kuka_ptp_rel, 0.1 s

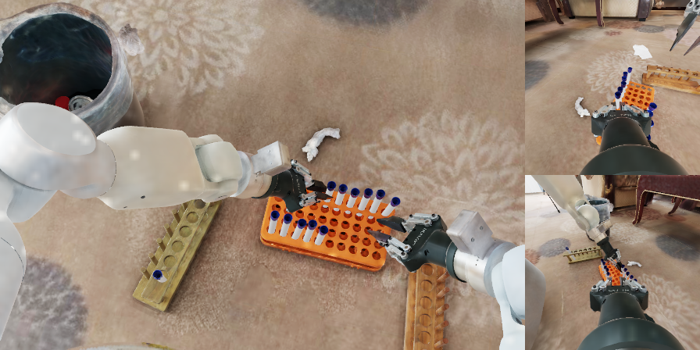R joints -55 64 12 87 -11 -19 -57, 451 -91 207, 28 64 -71, 92 -39 1, 24. L joints 5 -72 90 -46 -71 -9 13, 536 1 70, 32 -62 -72, -89 -46 -1, 12. Camera 87 -15 1212, 36 12 -92, 31 -95 0

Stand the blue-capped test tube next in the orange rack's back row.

R: GRIP(25.1)
L: PTP_REL {A1 0.40, A2 0.12, A3 -1.11, A4 0.06, A5 0.81, A6 0.36, A7 0.11}
L: GRIP(0.0)
